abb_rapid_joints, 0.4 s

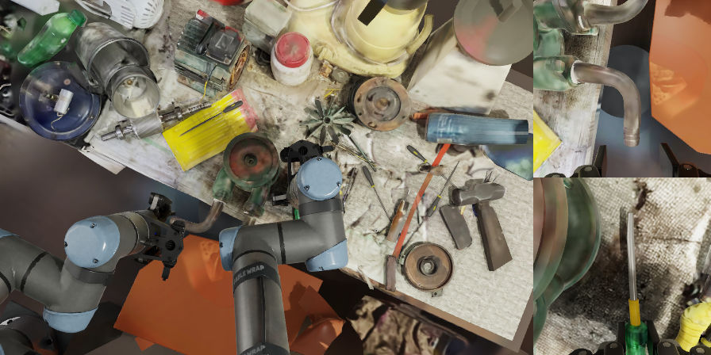R joints -57 -118 -106 -47 94 -1, 550 -91 17, -4 5 -100, 54 -84 -7, 21. L joints -91 -80 -142 -35 83 79, 376 134 105, 23 -13 -96, -96 -18 -21, 50. Camera 391 -88 1278, 14 7 -99, 43 -90 0
T_ROB_R: MoveAbsJ [-57.5,-117.7,-106.1,-46.7,94.0,-0.7], vmax, fine, tool0;
T_ROB_R: g_MoveTo 20.9;
T_ROB_L: MoveAbsJ [-90.6,-79.7,-141.6,-35.0,82.9,78.8], vmax, fine, tool0;
T_ROB_L: g_MoveTo 49.7;

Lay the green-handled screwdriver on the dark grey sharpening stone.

T_ROB_R: MoveAbsJ [-57.5,-115.1,-105.1,-50.3,94.0,-0.7], vmax, fine, tool0;
T_ROB_R: g_MoveTo 0.3;
T_ROB_L: g_MoveTo 50.2;
